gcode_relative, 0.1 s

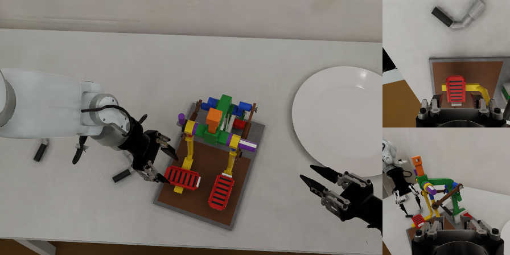R 431 -214 221, 58 72 -37, 72 -67 -17, 34. L 457 73 104, -8 -49 -87, 97 -23 4, 58. Camera 113 -1 1092, 42 3 -91, 8 -100 0

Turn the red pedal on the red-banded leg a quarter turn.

T1 G91 G1 X0.0 Y0.0 Z0.0 A0.0 B0.0 C0.0 S35.1
T2 G91 G1 X-0.6 Y-2.4 Z-4.0 A0.2 B-0.1 C-0.1 S57.0
